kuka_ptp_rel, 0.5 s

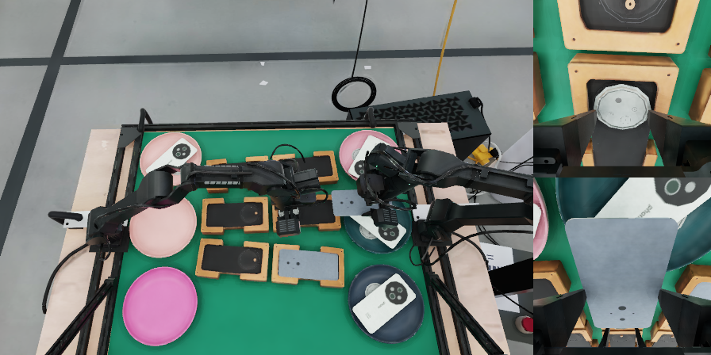R joints -27 56 37 -49 -12 -25, 64 -261 103, -1 42 -91, -100 -1 1, 73. L joints 7 141 123 -60 1 3, 61 -59 45, 1 -21 -98, 100 6 0, 53. Camera -274 -6 989, 42 1 -91, -1 -100 -2

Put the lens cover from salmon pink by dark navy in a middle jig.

R: GRIP(32.4)
L: PTP_REL {A1 0.07, A2 0.20, A3 -1.01, A4 1.25, A5 0.02, A6 0.07}
L: GRIP(13.1)
